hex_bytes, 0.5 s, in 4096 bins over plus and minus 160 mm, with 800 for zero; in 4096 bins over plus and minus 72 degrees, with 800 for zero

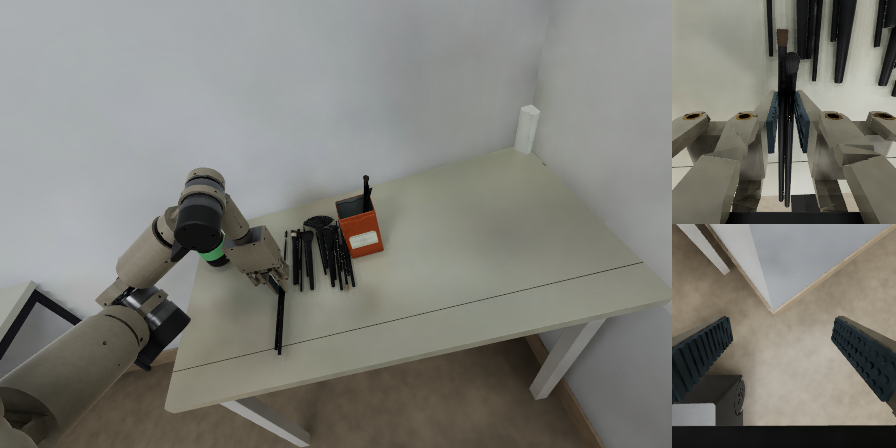R 472 827 -90, 22 91 34, 87 -2 -50, 76. L -274 569 392, 0 100 3, 100 0 6, 13. Base. Head 32 50. Camera 624, -18 70 69, 97 25 0

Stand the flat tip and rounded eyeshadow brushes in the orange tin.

80080080080080080000095FA012317D9A15876FFF800800800800800
